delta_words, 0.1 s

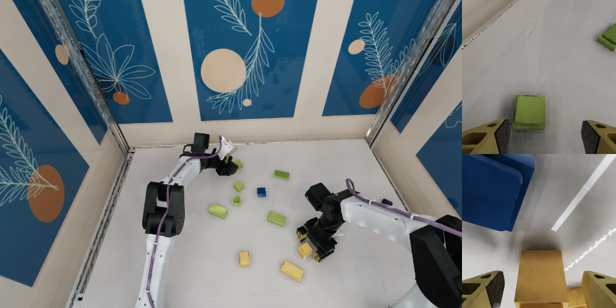R 232 784 300, -24 96 -13, 48 0 -88, 56. L -11 759 647, 74 56 38, 49 -7 -87, 54. Camera 814, -2 74 68, 100 3 0

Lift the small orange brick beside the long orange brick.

R left 1 down 1 away 1 tipaway 0 close 4 L right 1 up 51 near 34 tipaway 4 cw 2 open 1
